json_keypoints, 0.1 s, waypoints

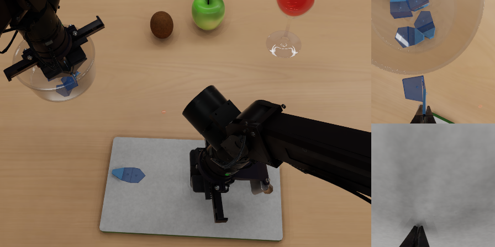R 263 18 24, 1 36 -93, -99 -11 -5, 0. L 434 239 126, 18 1 -98, 53 -84 9, 1. Camera 3 2 722, 48 4 -88, 2 -100 -4
{"right": {"points": [262.5, -25.2, 135.8, 273.2, 19.4, 24.5, 253.4, 17.2, 23.5]}, "left": {"points": [411.8, 237.6, 244.2, 439.7, 230.2, 127.2, 428.2, 248.2, 125.3]}}

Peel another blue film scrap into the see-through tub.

{"right": {"points": [261.6, -25.9, 123.9, 272.0, 15.3, 11.3, 252.2, 12.9, 10.3]}, "left": {"points": [467.5, 269.3, 238.8, 501.9, 261.0, 123.7, 493.1, 278.8, 121.5]}}
